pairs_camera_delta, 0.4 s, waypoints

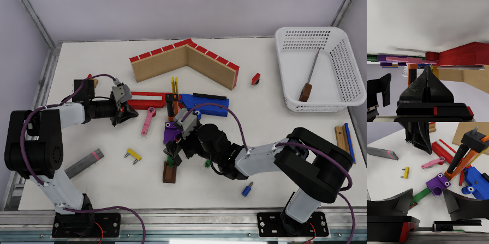R -29 56 958, -76 -31 58, 59 -70 41, 89. L -166 -29 1035, 86 -8 51, -35 -81 47, 0. Camera 929, -3 -50 -87

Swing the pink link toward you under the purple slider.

R: position x=+0 y=+0 z=+0 rotation rx=+0.2 ry=-0.3 rz=+0.2 grip=+1 | L: position x=+7 y=+19 z=+9 rotation rx=+0.8 ry=+3.8 rz=+0.8
